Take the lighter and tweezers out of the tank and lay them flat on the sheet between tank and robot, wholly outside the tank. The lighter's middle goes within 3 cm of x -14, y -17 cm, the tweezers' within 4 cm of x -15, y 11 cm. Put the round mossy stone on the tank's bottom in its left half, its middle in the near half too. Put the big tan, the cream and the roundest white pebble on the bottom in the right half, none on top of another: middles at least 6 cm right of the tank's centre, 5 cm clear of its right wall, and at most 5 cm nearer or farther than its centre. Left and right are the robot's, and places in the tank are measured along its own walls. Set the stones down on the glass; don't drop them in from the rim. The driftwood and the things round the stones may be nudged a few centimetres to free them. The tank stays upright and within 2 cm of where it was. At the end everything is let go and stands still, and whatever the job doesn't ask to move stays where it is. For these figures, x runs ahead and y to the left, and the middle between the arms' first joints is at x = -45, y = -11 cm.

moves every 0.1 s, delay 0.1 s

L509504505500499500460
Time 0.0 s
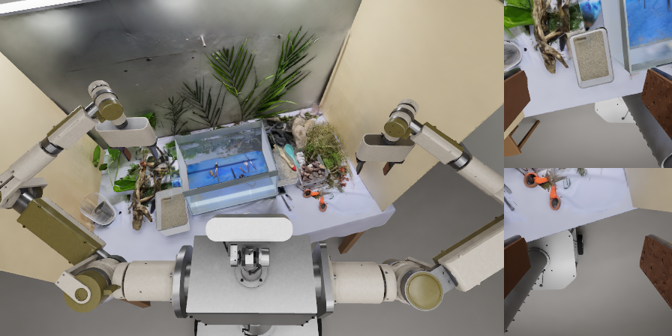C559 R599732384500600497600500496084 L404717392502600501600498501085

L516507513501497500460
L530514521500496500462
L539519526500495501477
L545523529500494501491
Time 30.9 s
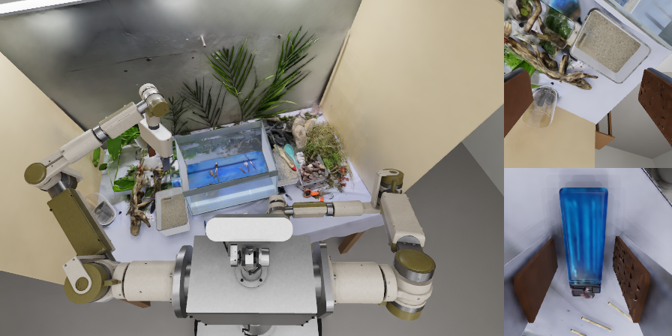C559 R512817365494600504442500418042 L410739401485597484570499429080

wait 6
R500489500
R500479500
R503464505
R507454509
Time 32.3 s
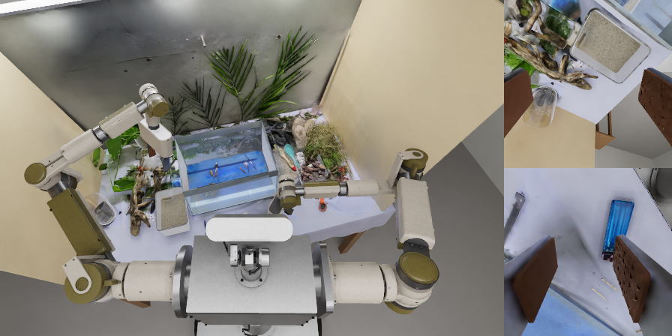C559 R525795379495600502461500408042 L410739401485597484570499429080

R540488546500487499500
R540488546501487499500
R539488544500486499500
R540488544500487498500
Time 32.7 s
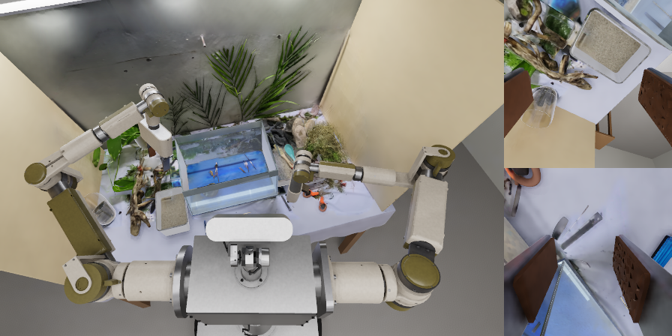C559 R540791395496600501479500402042 L410739401485597484570499429080

R539488545500487498500
R539488544500486499500
R539488544500486499500
R539488544500487499500
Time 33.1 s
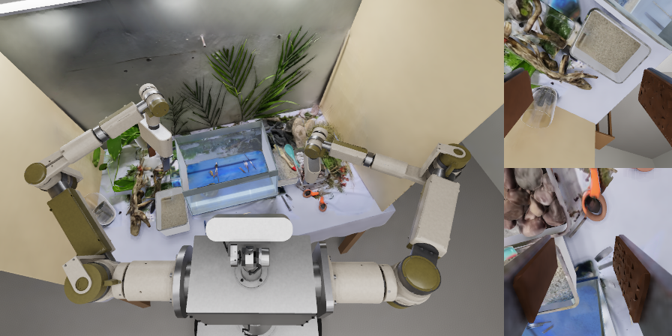C559 R556786413498600500502500400042 L410739401485597484570499429080

R538492544500485499500
R538495544500484499500
R530515534500490499500
R521535524500494499500
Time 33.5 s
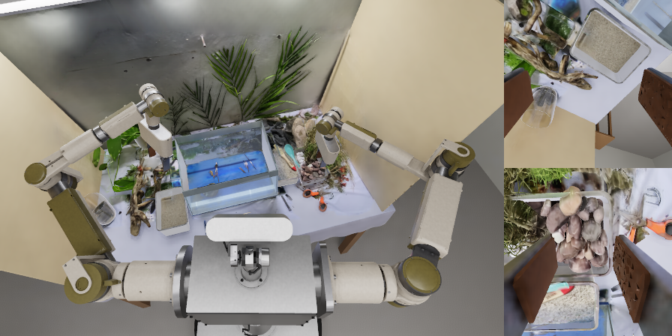C559 R573785431500600501522501402042 L410739401485597484570499429080

R510537510499497500500
R503530502
R500516499
R500505499
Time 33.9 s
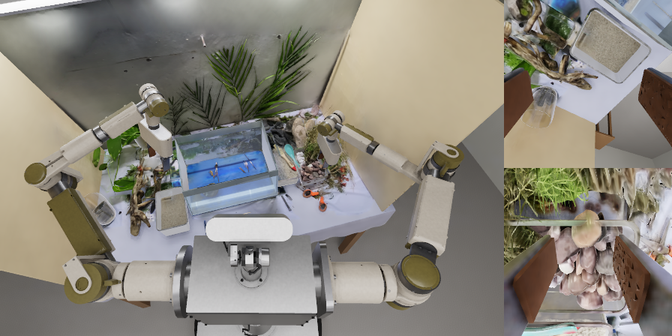C559 R575798433499600499525499403042 L410739401485597484570499429080

hold
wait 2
R499508501501500499500
R498516502
R498518501
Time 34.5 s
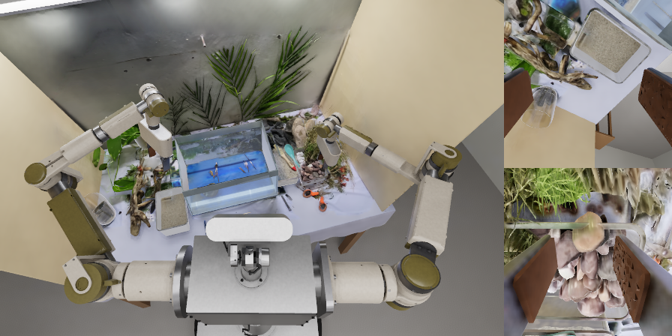C559 R574800434500600500525500403042 L410739401485597484570499429080

R498518500
R499510500
R499503499
hold
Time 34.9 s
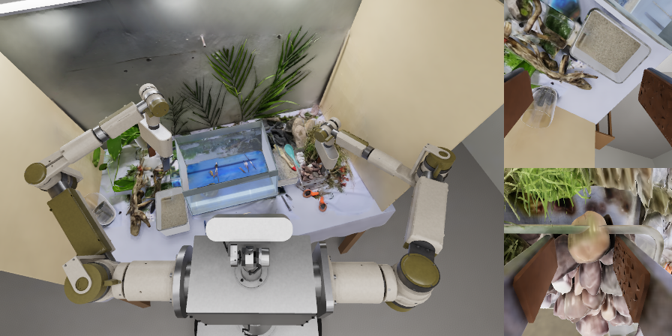C559 R574805434500600500525500403042 L410739401485597484570499429080

hold
R500500500500500500495
R500500500500500500495
R500500500500500500492
R500500500500500500492
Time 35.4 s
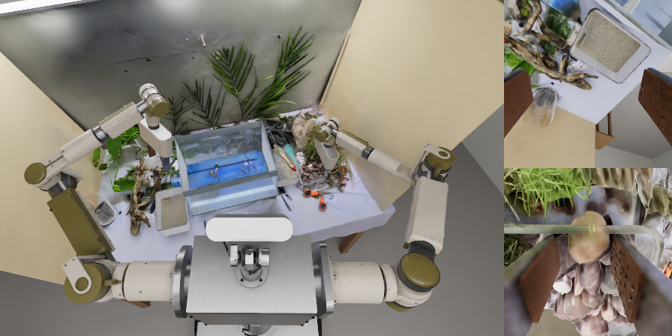C559 R574805434500600500525500403034 L410739401485597484570499429080

R500500500500500500492
R500500500500500500492
R500500500500500500492
R500500500500500500492
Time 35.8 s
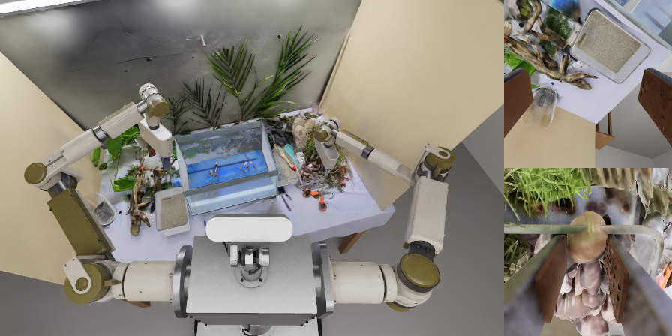C559 R574805434500600500525500403027 L410739401485597484570499429080

R500500500500500500495
R500500500500500500495
R500500500500500500506
hold
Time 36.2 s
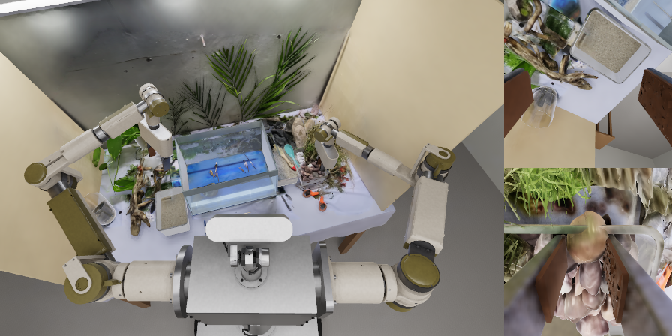C559 R574805434500600500525500403027 L410739401485597484570499429080

hold
hold
R499489500
R497477500
R495459501
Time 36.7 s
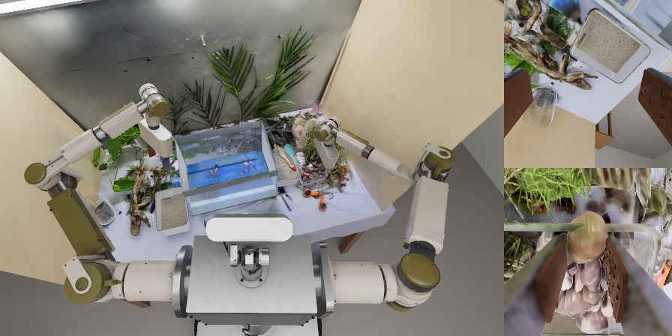C559 R573801434500600500525500403027 L410739401485597484570499429080

R493447501
R492440502
R492437502
R488437502
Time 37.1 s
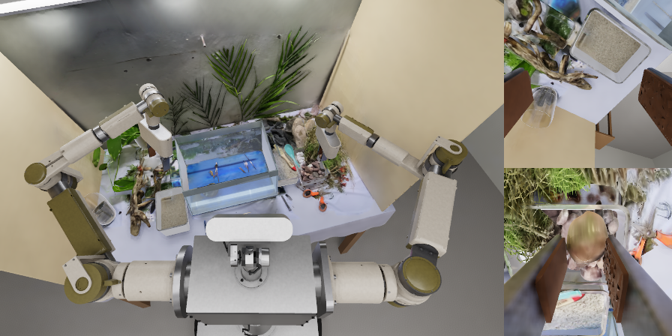C559 R571777434501600499525499403027 L410739401485597484570499429080

R485437501
R474443500
R464448501
R452460499502500500500
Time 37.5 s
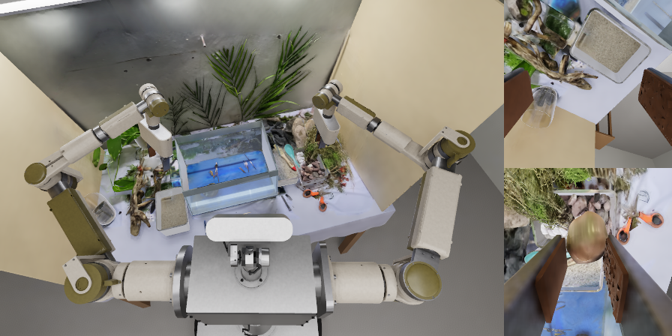C559 R560754433500600500525500403027 L410739401485597484570499429080

R445470498
R439483496
R436492496501500500500
R435496496
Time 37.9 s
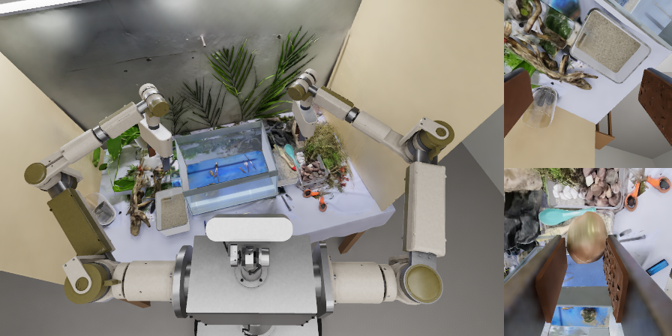C559 R536746433501600501523501403027 L410739401485597484570499429080

R436497496501500501500
R436501495
R437504495
R442520495501500500500
